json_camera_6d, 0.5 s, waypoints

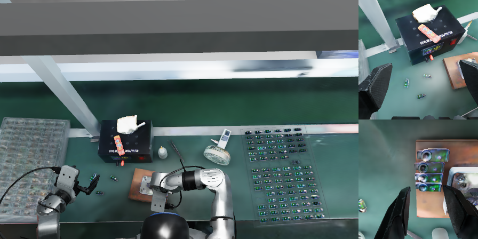R -57 275 1059, 5 41 91, -98 -15 12, 39. L -306 174 889, 30 -47 83, 93 34 -14, 82. Camera 1119, -1 -40 -92
{"right": {"position": [-0.057, 0.275, 1.059], "rotation": [-0.181, 0.899, -0.399, -0.982, -0.146, 0.118], "gripper": 0.039}, "left": {"position": [-0.306, 0.174, 0.889], "rotation": [0.217, -0.816, -0.536, 0.929, 0.342, -0.144], "gripper": 0.082}}

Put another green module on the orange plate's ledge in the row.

{"right": {"position": [-0.056, 0.258, 1.019], "rotation": [-0.183, 0.899, -0.397, -0.983, -0.159, 0.092], "gripper": 0.037}, "left": {"position": [-0.275, 0.197, 0.946], "rotation": [0.234, -0.810, -0.538, 0.915, 0.371, -0.161], "gripper": 0.046}}
